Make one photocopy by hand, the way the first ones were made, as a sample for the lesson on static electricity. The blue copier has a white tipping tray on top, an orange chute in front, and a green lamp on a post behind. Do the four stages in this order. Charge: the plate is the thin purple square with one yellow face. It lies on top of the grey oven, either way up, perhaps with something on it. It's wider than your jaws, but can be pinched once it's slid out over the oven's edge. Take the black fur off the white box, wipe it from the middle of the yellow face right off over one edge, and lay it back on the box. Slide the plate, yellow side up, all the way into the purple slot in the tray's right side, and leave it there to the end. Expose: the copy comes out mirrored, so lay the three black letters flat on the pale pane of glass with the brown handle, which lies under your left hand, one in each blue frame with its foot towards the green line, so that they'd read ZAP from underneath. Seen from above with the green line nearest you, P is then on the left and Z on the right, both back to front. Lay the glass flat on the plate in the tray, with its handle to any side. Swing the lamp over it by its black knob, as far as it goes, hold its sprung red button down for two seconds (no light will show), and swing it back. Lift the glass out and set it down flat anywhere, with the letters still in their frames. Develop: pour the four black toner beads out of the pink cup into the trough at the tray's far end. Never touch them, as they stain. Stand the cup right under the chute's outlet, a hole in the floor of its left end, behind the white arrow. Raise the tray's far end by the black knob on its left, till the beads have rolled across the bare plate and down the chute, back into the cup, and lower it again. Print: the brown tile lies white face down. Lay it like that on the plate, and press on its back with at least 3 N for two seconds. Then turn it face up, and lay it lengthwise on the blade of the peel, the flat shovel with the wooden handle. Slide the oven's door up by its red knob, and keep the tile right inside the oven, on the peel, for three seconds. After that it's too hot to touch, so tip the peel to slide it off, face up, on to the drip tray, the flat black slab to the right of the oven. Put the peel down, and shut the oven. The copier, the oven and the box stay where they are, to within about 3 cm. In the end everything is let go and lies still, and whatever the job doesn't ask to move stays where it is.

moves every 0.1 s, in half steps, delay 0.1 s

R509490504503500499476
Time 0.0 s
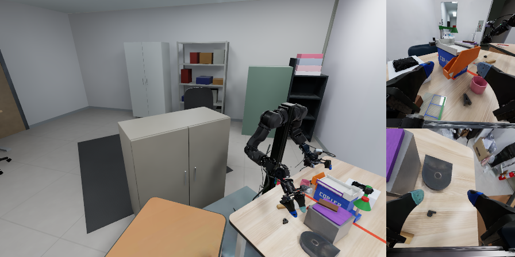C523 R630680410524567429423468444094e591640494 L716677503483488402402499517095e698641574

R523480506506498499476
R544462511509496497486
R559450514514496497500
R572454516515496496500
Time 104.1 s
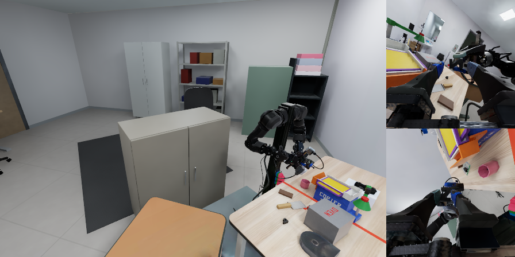C523 R678659489592536516461589525021e600642526 L678657490472464411423453543051e705638573

hold
hold
hold
L498500499498500499494
L498500499498500499494
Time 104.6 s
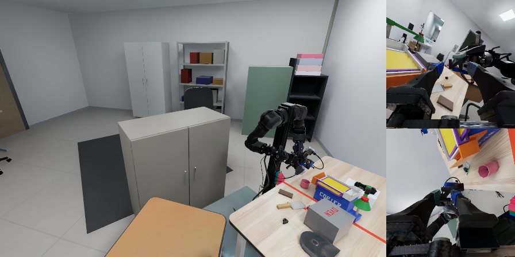C523 R678659489592536516461589525021e600642526 L677657490472464411423453543049e705639573

L500500500500500500488
L500502500500500500488
L500502500500500500488
L500502500501500498488
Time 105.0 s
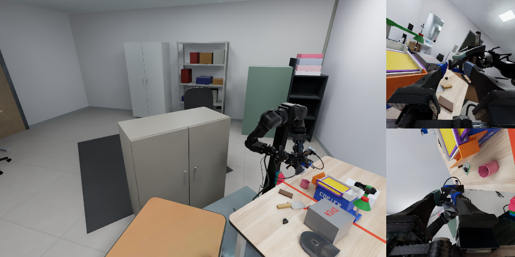C523 R678659489592536516461589525021e600642526 L677657490472464411423453543033e705639573

L502500501501500498488
L501500503500500500488
L499502502500500500494
L499502502500500500494
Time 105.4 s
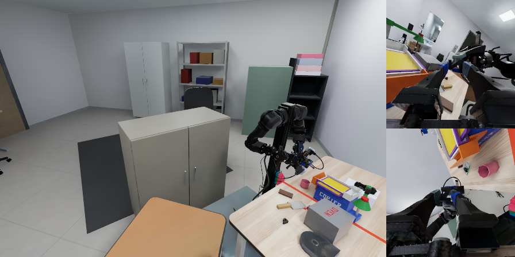C523 R678659489592536516461589525021e600642526 L677657490472464411423453543029e705639573

L501502503501500498494
L501500503500500500504
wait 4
R500500500500500500516 L505506503505500496500
R500500500500500500516 L511510505508502491500
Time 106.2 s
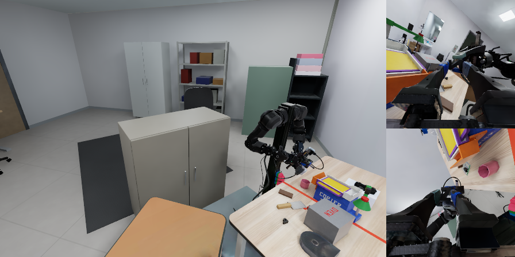C523 R678659489592536516461589525025e600642526 L677657490472464411423453543029e706638573

R500500500500500500510 L520516509516504487500
L528520512520504485500
R491496499e507500507 L535524517524504480500
R481492496e504498508 L537530521528504478500
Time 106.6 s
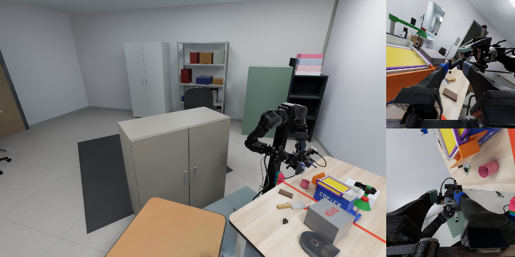C523 R678659489592535517461588526035e600642527 L682662492466480408419456540029e710633576

R465488490 L538530522529506476500
R455484488496500502500 L537528521529506476500
R449494479482494509500 L538526519529506476500
R449506472471488514500 L538526519528506478500
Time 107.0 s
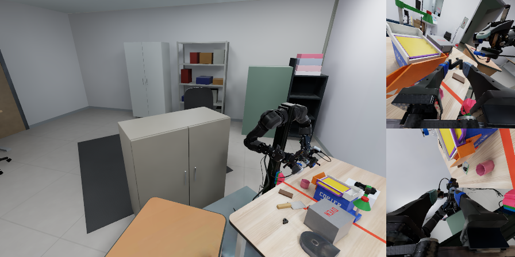C523 R670657487591538516459589522035e597641526 L689669497461507408414462534029e716625579

R457514470465488515500 L539526517526506477500
R464516471465488515500 L540526516527506475500
R469516471465486515500 L540524516527506475500
R467516470464486517500 L540524516527506475500
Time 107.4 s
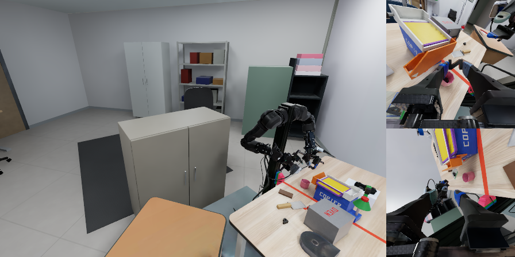C523 R662660481585551514449586497035e591640522 L697675501460532414410470531029e720618580

R468516468465486515500 L542524517527506475500
R468516468464486514500 L542524517526506477500
R468516468464488514500 L542524517526506477500
R468518468465488515500 L540526516527506475500
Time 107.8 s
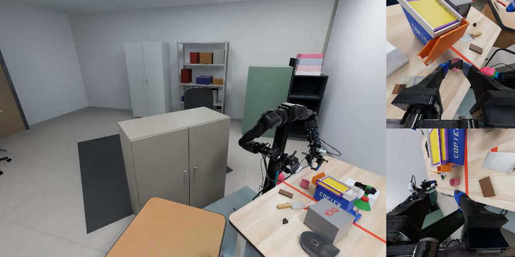C523 R656663475579561507443576470035e587638518 L704681505463555425407479531029e723613580

R467518470466488518500 L544528511527506475500
R467518470466488518500 L546528507526506477500
R466516472465488515500 L552534502526506477500
R467516470465486515500e473480493 L556542497527506475500
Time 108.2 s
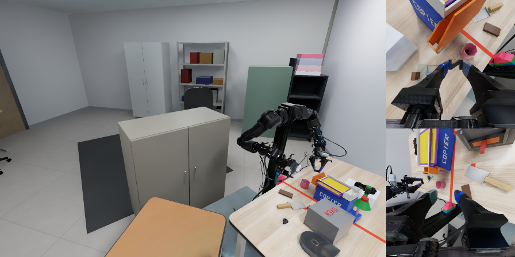C523 R649667469571570497439559448035e583636517 L714688508472575441406489532029e724613578

R469516474468488514500e476480493 L555546487523504477500
R471516475471488514500 L557548481522504479500
R479514485480492511500 L542538485517502485500
R476512478478492511500 L532544488514502487500
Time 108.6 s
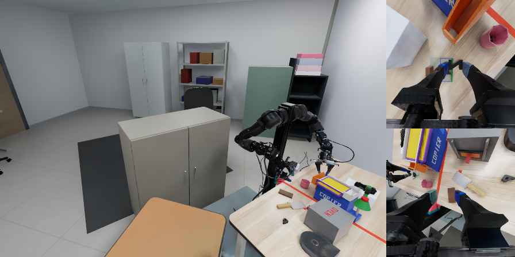C523 R644670464565575488439542433035e579633516 L724697505482586453406498533029e724620572

R473514476472490512500 L531558494515504489500
R478512482480494511500 L519544496512502494500
R480512484480492511500 L510516500
R474514475472486512500 L503504502
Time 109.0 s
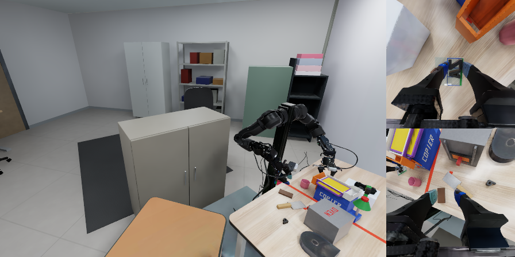C523 R640672460560577478441525423035e578631517 L728704504486590459406501534029e723625567

R471518475471482514500 L503502502
R476516478476482513500
R485512487484486509500 Le509490494
R488510489487484508500e479480478 Le509490494
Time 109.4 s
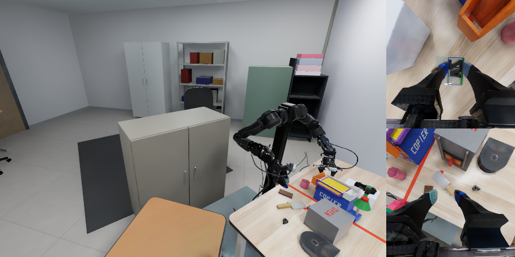C523 R636675456557577472449506414035e576629516 L727705504485590460406500535029e723625567

R488512489489482509500e474476470
R488512492490482510500 L505500503
R492510494493488507500 L503500502
R495510494493484507500
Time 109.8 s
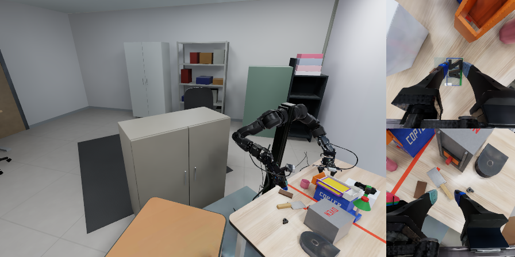C523 R634677454556578472459497409035e573626511 L727705504485591460407500535029e724624566

R495510494492478509500e475470458
R495510489490478508500e474462450
R493508495494486508500
R494506501
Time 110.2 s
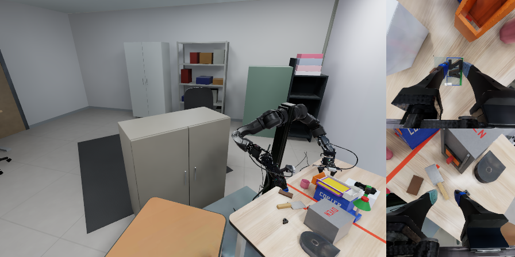C523 R633679453556579475472490405035e570622506 L728705504485591460406500535029e724624566

hold
hold
R498508496497484505500
R496512492490470510500
R495514487489466512500
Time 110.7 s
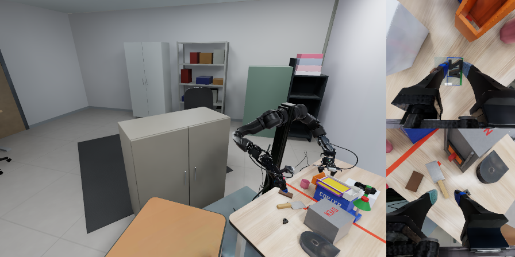C523 R632680452555581479482486403035e569620502 L728705504485591460406500535029e724624566

R496514488489464512500e491462435
R495514487489464512500e493456429
R492514487490464515500
R495514487489466512500
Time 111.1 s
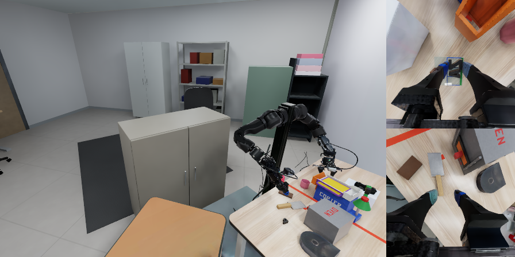C523 R631683451552584487509479403035e569615491 L728705504485591460406500535029e724624566

R496512488489466512500
R495512487489466512500e512480455
R497512486489464512500e513480453
R493514483488464514500
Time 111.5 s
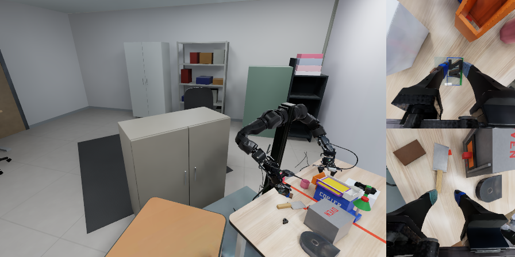C523 R630686449547588494536474410035e571613485 L728705504485591460406500535029e724624566

R496512485489466512500 Le506492495
R497512486489466512500 Le508492496
R499512487490466510500e517498473
R499512487490466510500e518496471
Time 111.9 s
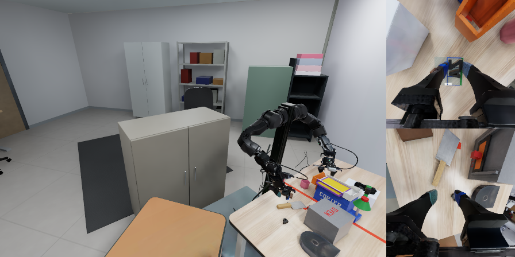C523 R629690447540591499560473424035e574613480 L728705504485591460406500535029e725623565

R494512484489464512500
R497510483488466511500
R497512486489466512500
R500512490490466510500
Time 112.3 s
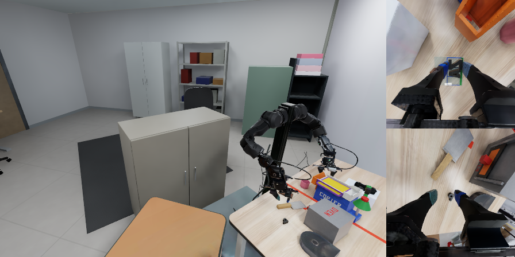C523 R627693445531595501580474446035e577614476 L728705504485591460406500535029e725623565

R499512487490466510500
R499512487490466510500e519496476
R500512486490466510500e519496476
R496512485489464512500
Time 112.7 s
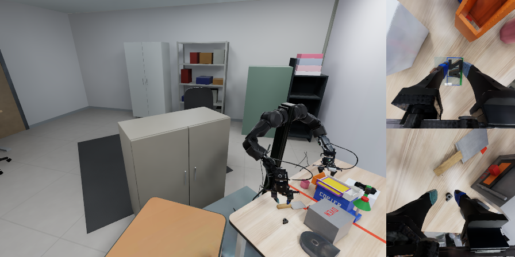C523 R626696443522597502593479469035e580615473 L728705504485591460406500535029e725623565

R499512484488466511500
R501512488490466510500
R501512488490464510500
R500512486490464510500
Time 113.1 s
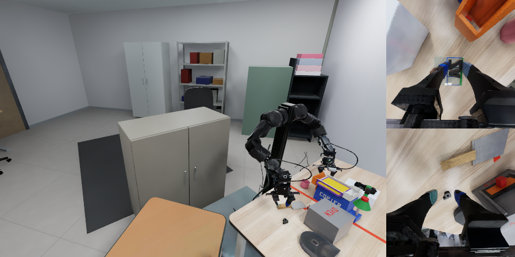C523 R625698441514599499599486495035e583615470 L728705504485591460406500535029e725623565

R499512487490466510500
R497512486489466512500
R498512489489464512500
R502510487493476507500
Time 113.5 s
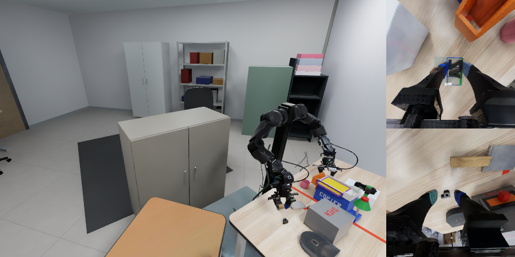C523 R623701438505600494598496521035e586617468 L728705504485591460406500535029e725623565

R503510485496488502500
R501508484496492502500
R500508486498492503500
R504508488498490503500
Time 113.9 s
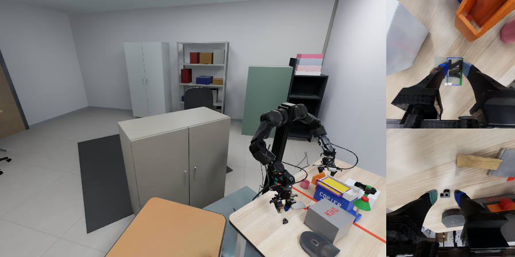C523 R623704436504600493596499528035e589618467 L728705504485591460406500535029e725623565

R503508485496490502500
R501504491
R502500494
R502498497e505492493
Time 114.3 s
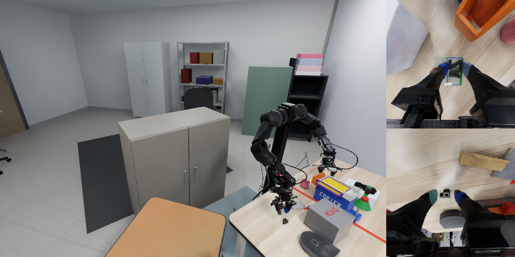C523 R623705435503600492595500532035e590618467 L728705504485591460406500535029e725623565

R502498497
R502496494
R503496495
R505498496
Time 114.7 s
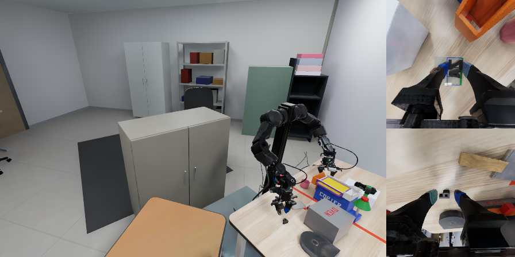C523 R623705435502600492594500533035e591618466 L728705504485591460406500535029e725623565

R505498496
R503498495
R501498496
R501496496
R502496497
R504498498
R502498497 L502502501
R502498497 L503504502
R504498498 L502510504
R504498498 L501516503
R502498497 L499514502
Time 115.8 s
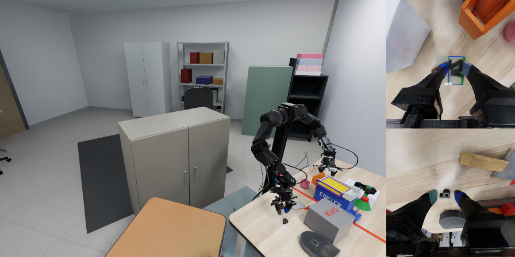C523 R623705435502600492594500533035e591618466 L730706505487591460406501534029e725623565

R502498497 L493512500
R502498497 L494514501
R504498498 L494518501
R504498498 L492512502
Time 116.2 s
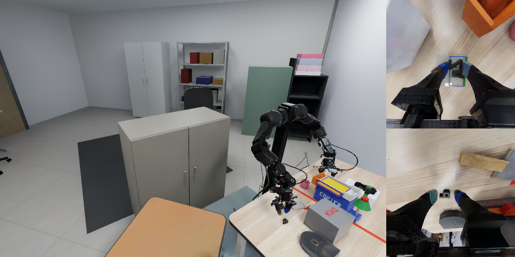C523 R623705435502600492594500533035e591618466 L730708504487591460406501534029e724624564

R502498497 L493506503
R502498497 L494504501
R502498497 L494504501
R502498497 L493504503
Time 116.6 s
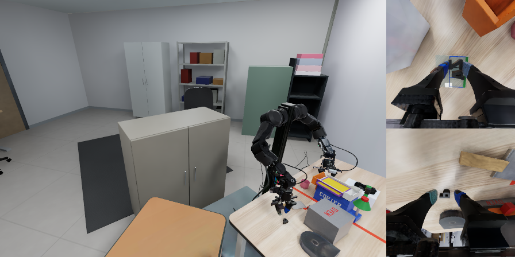C523 R623705435502600492594500533035e591618466 L730709505487591460406501534029e724625564

R504498498 L492502502
R504498498 L493502500
R502498497 L494504501
R502498497 L494504501
R502496497 L492502502
R502498497 L493502503
R502498497 L493504503
R504498498 L494504501
R504498498 L493502503
R502498497 L489502502
R502498497 L489502502
R502498497 L486504503
R502498497 L489504505
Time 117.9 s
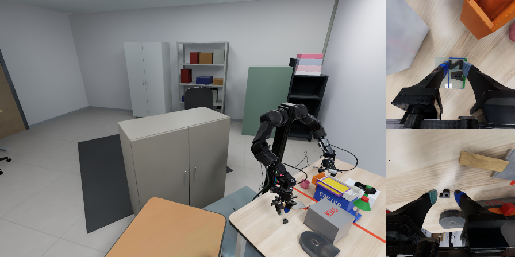C523 R623705435502600492594500533035e591618466 L729708504486590459406502534029e724625564

R502498497 L491504506
R502498497 L492504504
R502498497 L492504504
R502498497 L492504504
L492504504
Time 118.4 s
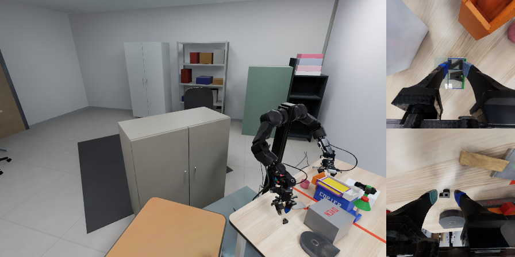C523 R624705435503600492594500533035e591618466 L728708504486590459406501535029e724625564

L492504504
L492506504
L494506505
L493504507
L493504507
L492504504
L494504505
L494504505
R502504494500502500524 L494504505501502503514
R502508490500502500524 L494504505501502503511
R505514482500502500513 L494504505502500501506
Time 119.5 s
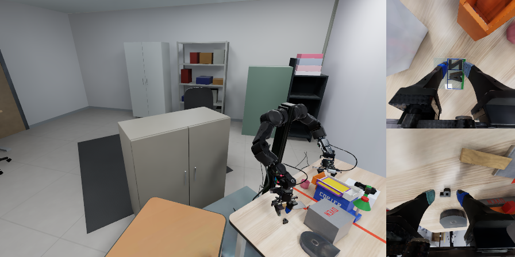C523 R624706433503600491595500532057e592619466 L728708504486590459406501535040e724625564

R505520475 L495504504
R503524468 L495502507
R498528467 L497498508
R496516481 L497484508
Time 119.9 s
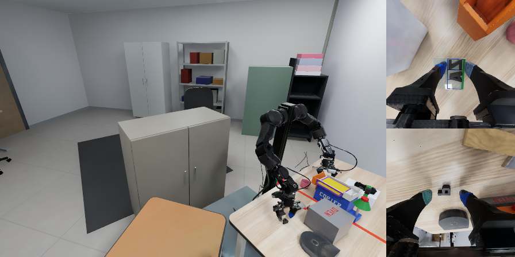C523 R625710428504600491595499532059e597622465 L728708504486590459406501535040e724624564

R495506494 L498472506
L498480503
L500482500
L498480499
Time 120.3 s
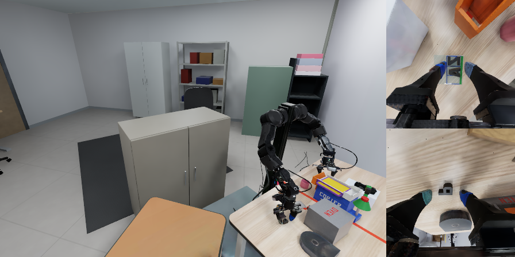C523 R625711427503600491595500531059e600623464 L728704505485590460406500535040e725622566

L500478500
L499480497
L502482497
L501482496
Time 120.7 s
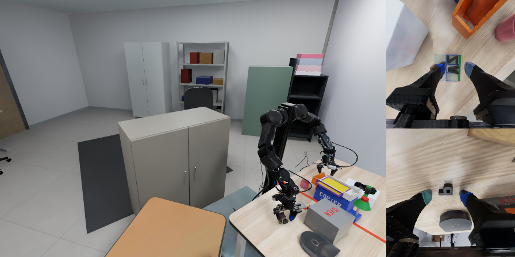C523 R625711427503600491595500531059e600623464 L727701506484590460406499535040e726620568

L502482497
L501484496
L502490497
L502496497
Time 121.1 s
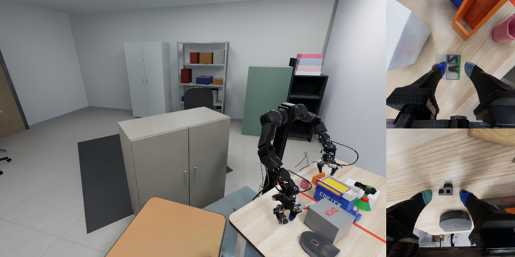C523 R625711427503600491595500531059e600623464 L727699506485590460406500535040e726619569

L502498497
L502496497
L501496496
L502498497
hold
L499498497
L499496497
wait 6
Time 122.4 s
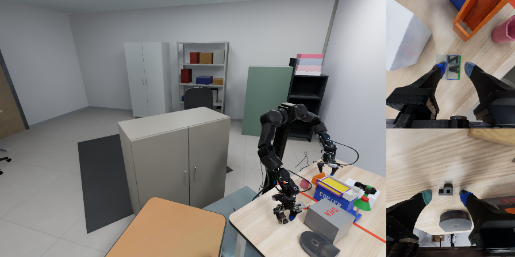C523 R625711427503600491595500531059e600623464 L728698505485590460406500535040e726619569

hold
R502500501498500499494
R500500500498502499494
R502500501501500498488
R499500502500500500488
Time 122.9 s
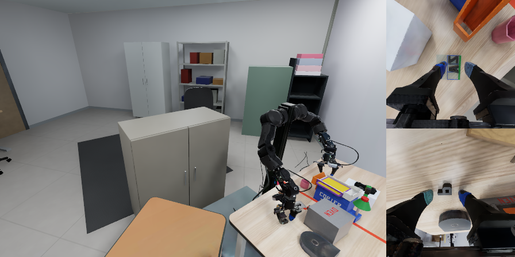C523 R625711427504600491595499532050e600623464 L728698505485590460406500535040e726619569

R500500500500502500488
R499500502500502500488
R500500500500500500488
R500500500500500500488
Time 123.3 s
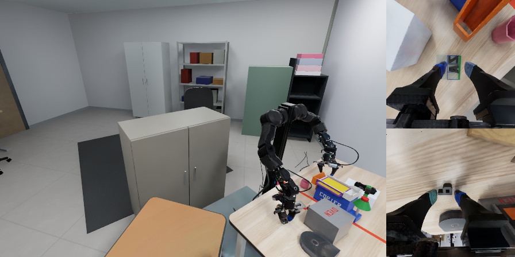C523 R625711427503600491595500532032e600623464 L728698505485590460406500535040e726619569

R500502500500500500488
R502502501500500500488
R499500502500502500489
R497500501500502500494
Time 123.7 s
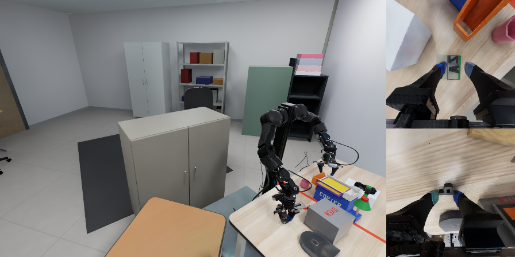C523 R625711427503600491595500532029e600623464 L728698505485590460406500535040e726619569

R500500500500502500494
R502500501500500500494
R502502501500500500504
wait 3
R497496501
R499490502
R500474510
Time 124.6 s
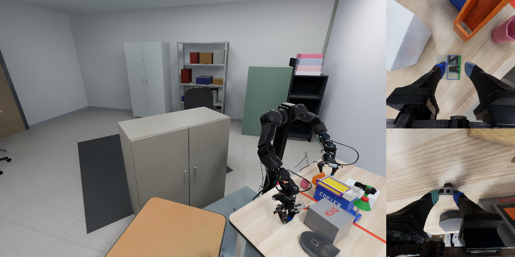C523 R625710427503600491595500531029e598622465 L728698505485590460406500535040e726619569

R500460517
R508458530502514494500
R520464541504528491500
R521478546507532490500
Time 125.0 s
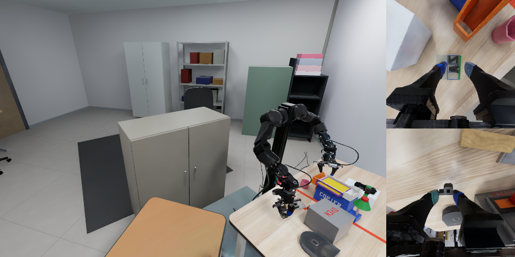C523 R625703432504600492598498520029e592618465 L728698505485590460406500535040e726619569

R521488544507534490500
R517492539507536493500
R516492540507536493500
R515490537506536492500
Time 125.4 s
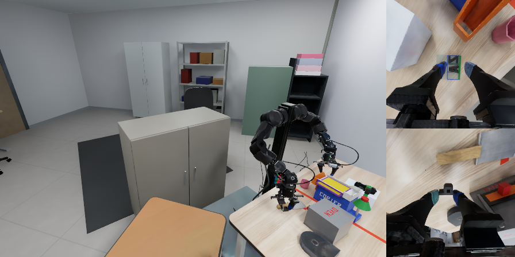C523 R629700440508600495599492493029e588617467 L728698505485590460406500535040e726619569

R514490539506536492500
R513492538506534495500
R510490534505532496500
R516488533505534493500
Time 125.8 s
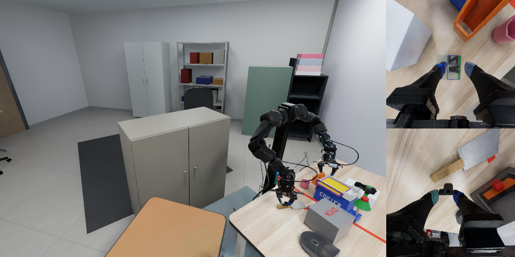C523 R632699447512599497593487466029e586614467 L728698505485590460406500535040e726619569

R515488537505534493500
R515492542507536493500
R516492543507536493500
R520492545506536495500
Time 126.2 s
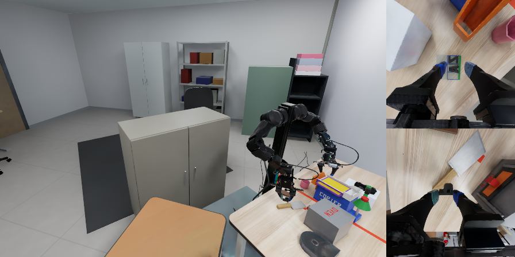C523 R635697454516599496580485441029e584614469 L728698505485590460406500535040e726619569

R522494552506536495500
R527500563506528499500
R531506570504522505500
R535506568504516505500
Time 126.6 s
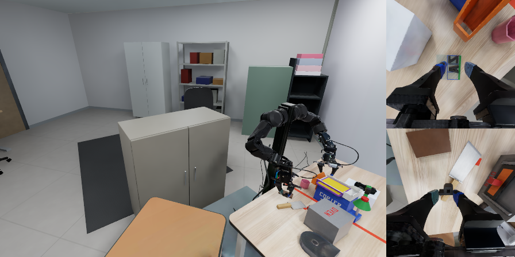C523 R640697465514599494564487424029e585619471 L728698505485590460406500535040e726619569

R534510567503512507500
R534514567502508511500e535558524
R535514576504506512500e540564533
R523508550504504505500
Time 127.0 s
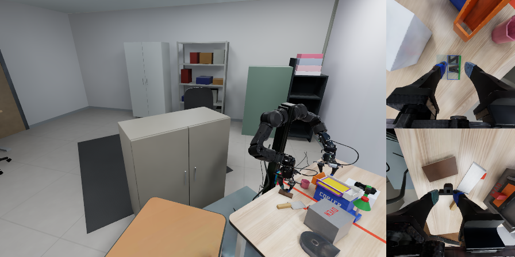C523 R646700477506600494560492420029e592628474 L728698505485590460406500535040e726619569

R521510546503506507500
R522512549499508512500
R530512562503504509500
R519512550503504509500
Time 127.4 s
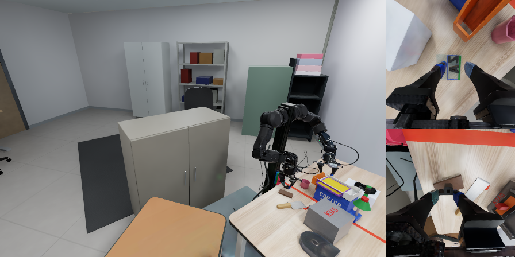C523 R652701487501600494557495418029e598636479 L728698505485590460406500535040e726619569

R508508527501504506500e515522527
R505512521502502504500e509518526
R505516521501502506500
R508514520
